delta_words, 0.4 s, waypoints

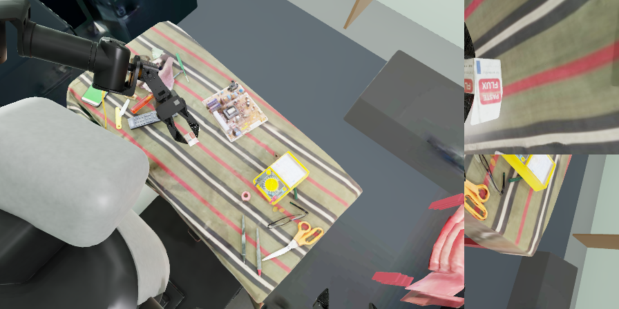R 263 731 -61, 26 57 78, 95 -1 -31, 92. L -135 875 386, 39 82 -43, 83 -12 54, 31. Camera 946, 0 94 35, 100 0 0

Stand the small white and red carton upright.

L right 47 up 32 near 38 tipnear 16 ccw 16 tipright 7 close 3
